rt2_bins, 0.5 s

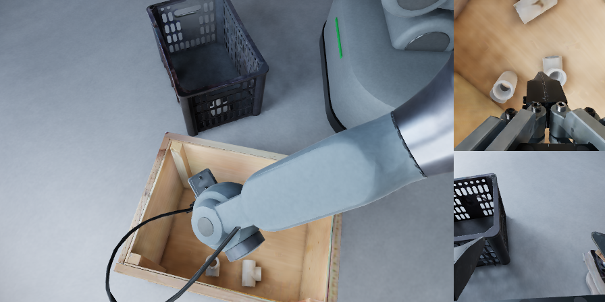R 302 -332 398, 79 21 -57, 27 -96 2, 101. L 346 555 145, 8 -15 -99, -82 -57 1, 0. Camera 306 713 862, 5 -45 -89, -100 -6 -2

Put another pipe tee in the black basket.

0 128 128 128 128 128 128 0 117 140 103 128 125 142 255
